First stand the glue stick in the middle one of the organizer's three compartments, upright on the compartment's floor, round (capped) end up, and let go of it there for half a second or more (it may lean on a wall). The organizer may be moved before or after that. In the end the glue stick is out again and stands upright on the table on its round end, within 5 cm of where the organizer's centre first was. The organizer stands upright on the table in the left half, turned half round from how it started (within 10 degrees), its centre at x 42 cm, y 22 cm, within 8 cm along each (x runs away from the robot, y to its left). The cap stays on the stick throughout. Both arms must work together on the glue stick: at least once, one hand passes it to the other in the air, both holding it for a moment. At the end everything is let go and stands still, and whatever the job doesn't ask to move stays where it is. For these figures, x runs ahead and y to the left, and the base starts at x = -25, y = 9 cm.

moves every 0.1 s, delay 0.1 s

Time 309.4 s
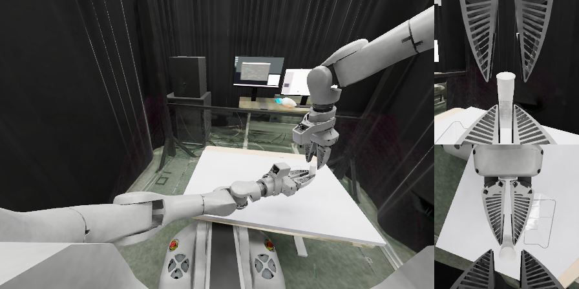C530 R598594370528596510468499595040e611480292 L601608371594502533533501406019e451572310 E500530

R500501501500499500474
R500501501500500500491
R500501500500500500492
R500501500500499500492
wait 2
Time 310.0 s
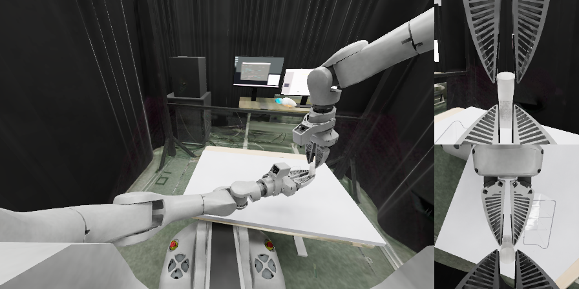C530 R598595370527596510467499594024e611481292 L601608371594502533533500406019e451572310 E500530

hold
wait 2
L500500500500500500532
L500500500500500500532
L500500500500500500520
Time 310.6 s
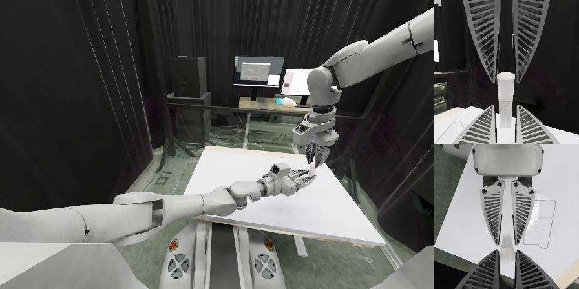C530 R598595370527596510467499594024e612481292 L601608371594502533533500406038e451572310 E500530

hold
hold
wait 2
L486500495
L472500490
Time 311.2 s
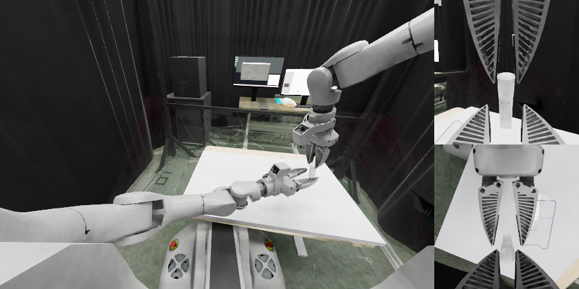C530 R598595370527596510467499594024e612481292 L600608371594501533533500406049e449572310 E500530

L464505488
L476507493
L477507493
L471505488
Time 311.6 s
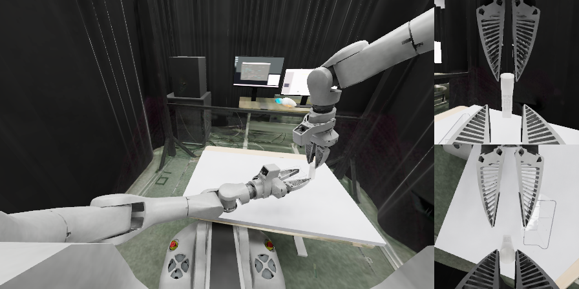C530 R598595370527596510467499594024e612481292 L590607367594501533533500406049e437573309 E500530

L464506487
L477505493
R498500506499500502490 L491503498512500505500
R497501512498500505490e503514507 L499502498525501509500e498499500
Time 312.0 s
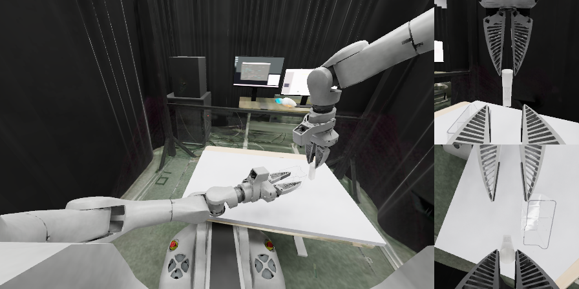C530 R598595371527596510467499594024e612482292 L580608364594502533533504406049e428572307 E500530

R494501520496501509490e503521512 L499499501537501513500e499496503
R493503525495501512490 L499502501544500516500
R493504526494501513490 L499501502547500517500
R493505525494501513490 L498499505548500517500
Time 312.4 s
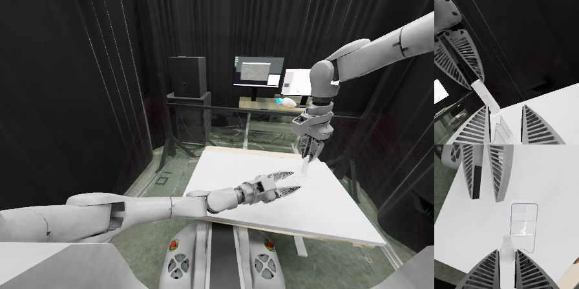C530 R596594380514599506467499594023e612489297 L580609362595501532525561424049e428570309 E500530

R495505520495501510490 L498498505548500517500
R496505514496500507490e488513518 L499498505548500517500
R497510507498500504490e491504511 L499497506548500517500e500493505
R499513503 L498496507548500516500e500495504
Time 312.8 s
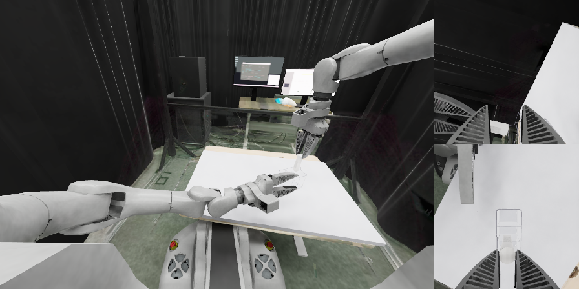C530 R594596388500600500467500595023e609497305 L580609362595502532503599485049e428565313 E500530

R498521500 L498499505547500516500
R498528499 L499497505548500516500
R500532498 L499494506549500516500
R501530498 L499494507544499514500
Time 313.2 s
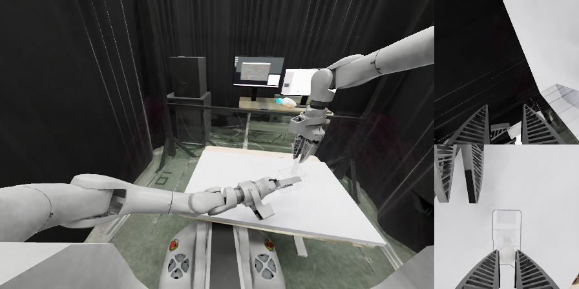C530 R593604388500600501467499594023e608499306 L580610362595502531480582554049e430562315 E500530

R500520498 L498494508528499508500
R500516499 L499495506523499507500
R500516500 L499498505524499508500
R501515500 L499496505522500507500
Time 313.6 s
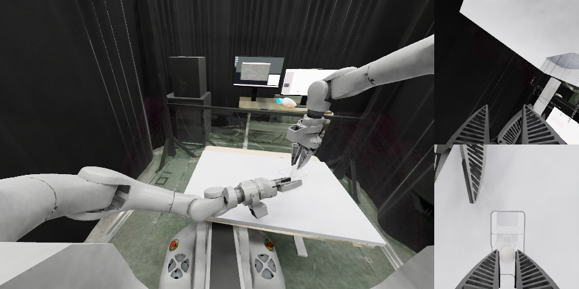C530 R593613388500600500467500594023e608503307 L580609363595502532471546584049e433560317 E500530

R502512500 L499497504518500506500
R502510500 L499497504514499504500
R502508500 L499497503513500504500
R501507501 L499498503513500504500
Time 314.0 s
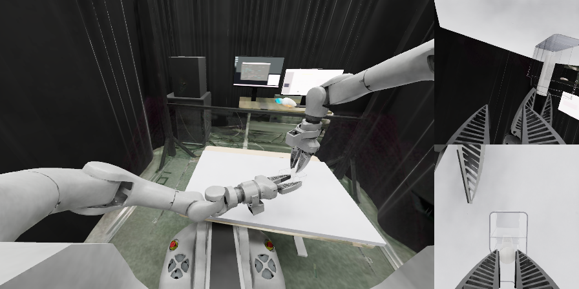C530 R593617388499600500467500594023e608505308 L580609363595502532468522592049e435558318 E500530

R501507501 L499498504513500504500
R502507501 L500498502513500504500
R502506501 L499497503511499503500
R501503501 L499498503505499501500
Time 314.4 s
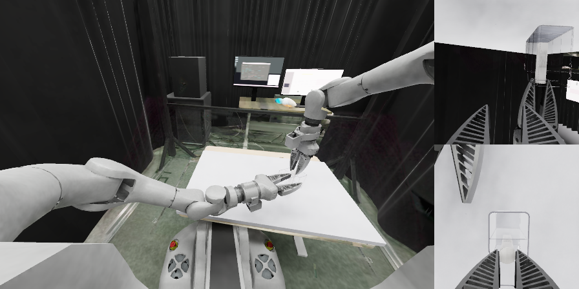C530 R593620388500600500467500594023e608506309 L580609363595502532468503595049e436556319 E500530

L499498502
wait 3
R501502500
R502504500
R501505500
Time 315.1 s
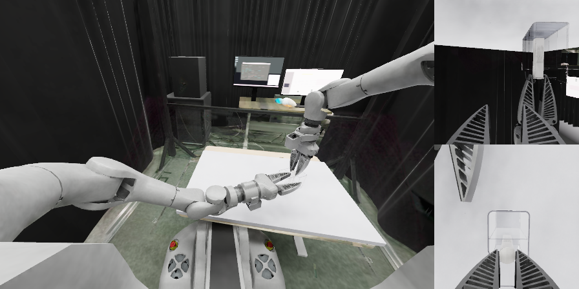C530 R593621388500600500467500594023e608506309 L580608364594502533467500594049e436556320 E500530

R501505500
R500505500
R500504500
R499503500
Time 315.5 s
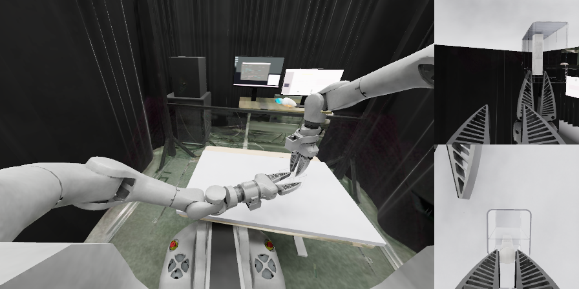C530 R594622388500600500468500595023e608507309 L580608364594502533467500594049e436556320 E500530

R499503500
R500500500
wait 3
R500500500500500500514
hold
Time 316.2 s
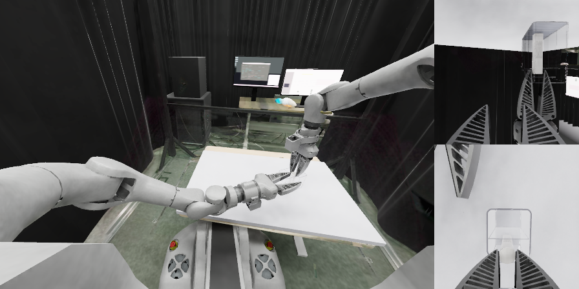C530 R594623388500600500468500595025e608507309 L580608364594502533467500594049e436556320 E500530

hold
R500500500500500500496
hold
hold
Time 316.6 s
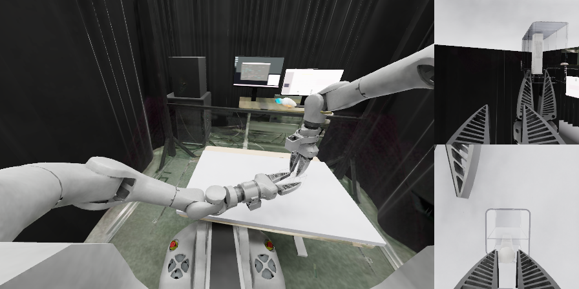C530 R594623388500600500468500595026e608507309 L580608364594502533467500594049e436556320 E500530

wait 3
R500497500
R500493500
R500490500500500500508
R499489499500500500508
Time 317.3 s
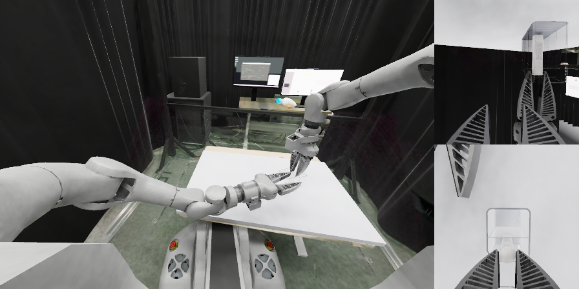C530 R594622388500600500468500595026e608507309 L580608364594502533467500594049e436556320 E500530

R499492499500500500505
R500496499
hold
hold
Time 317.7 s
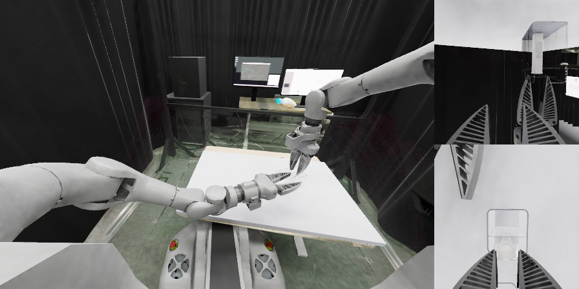C530 R594619388500600501467499594032e608506309 L580608364594502533467500594049e436556320 E500530

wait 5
R500503500
R501506499
R501505499499500501500
R500506500
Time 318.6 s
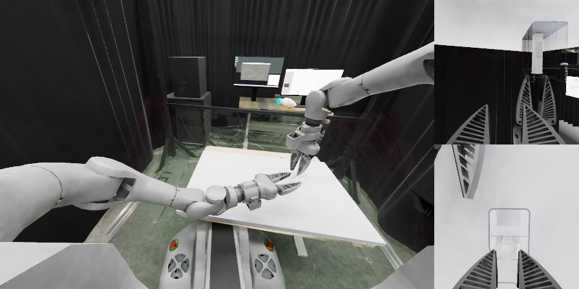C530 R595620388500600500468500595032e608506309 L580608364594502533467500594049e436556320 E500530

R498507500
R497506501500500500495
R497504502500500500495
R497503502
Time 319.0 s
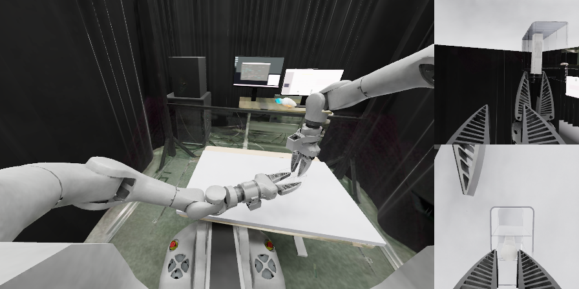C530 R595622387500600499468501595028e608507309 L580608364594502533467500594049e436556320 E500530

R497503502
R497502502501499501488
R497501503501499501488
R498501502501500500492
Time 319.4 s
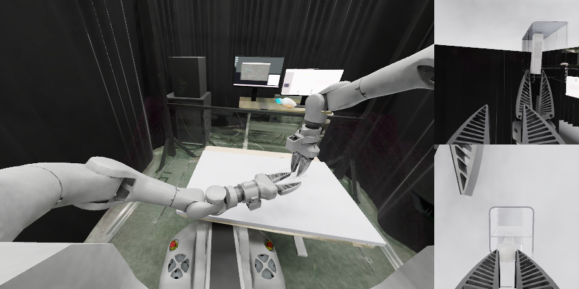C530 R595623387500600499468501595023e608508309 L580608364594502533467500594049e436556320 E500530

R498501502501500500492
R498501502500499500492
R498501502
R498501501
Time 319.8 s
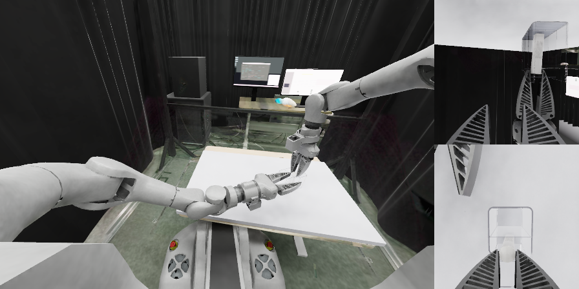C530 R595623388500600499468501595023e608508309 L580608364594502533467500594049e436556320 E500530

hold
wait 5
R499491500
R499482500
R499467501
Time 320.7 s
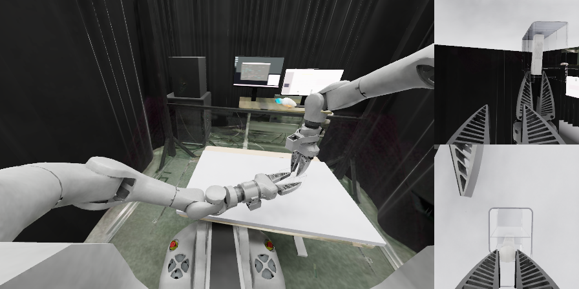C530 R595621387501600499468501595023e607507309 L580608364594502533467500594049e436556320 E500530

R499456502
R499452503
R498451503
R499460503
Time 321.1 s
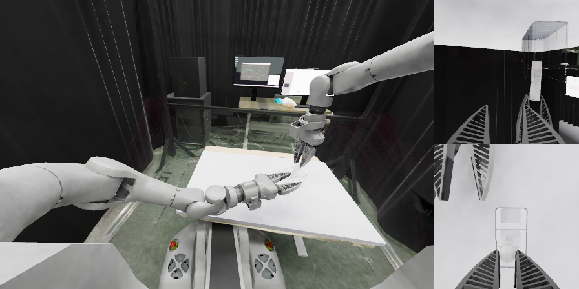C530 R595603387501600498467502595023e608500307 L580608364594502533467500594049e436556320 E500530

R499469504
R503483489500500505490
R505491477499500508490
R506496473498501507490e517493480
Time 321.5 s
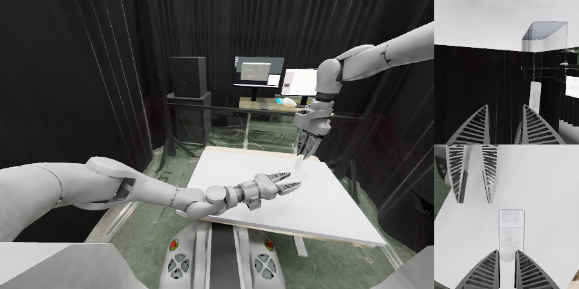C530 R595596384497600498467501594023e610497304 L580608364594502533467500594049e436556320 E500530

R503496486499500504490e507493489
R501495492500500504490
R502497489500500504490
R503498487499500504490
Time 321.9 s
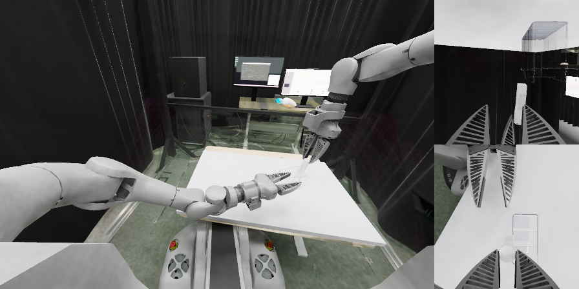C530 R597595377490599496467501595023e614495298 L580608364594502533467500594049e436556320 E500530

R503497490499500503490
R503498491
R502498493500500502490
R502498494500500502490
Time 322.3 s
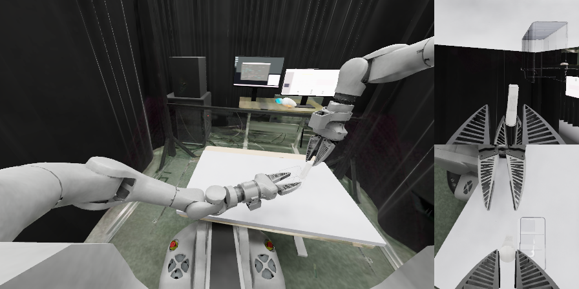C530 R597595373486599495467500594023e617496295 L580608364594502533467500594049e436556320 E500530

R503499493499500502490
R503499492
R502499495
R501498498
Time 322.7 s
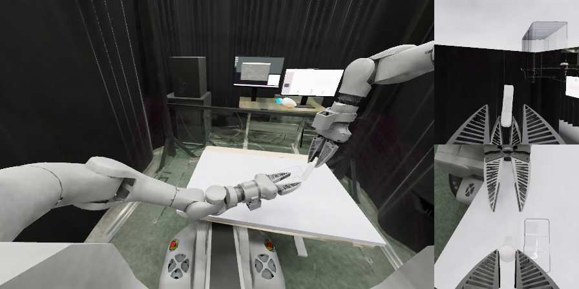C530 R598595371484599494467500594023e619496293 L580608364594502533467500594049e436556320 E500530

hold
R502500500
R502500500
R502500499
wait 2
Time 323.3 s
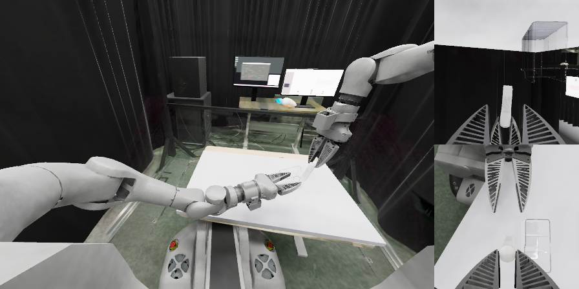C530 R598595370484599494467500594023e619496293 L580608364594502533467500594049e437556320 E500530

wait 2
L514500505501500500496
L524499510502500500500
L526500509502500500500
L521503507
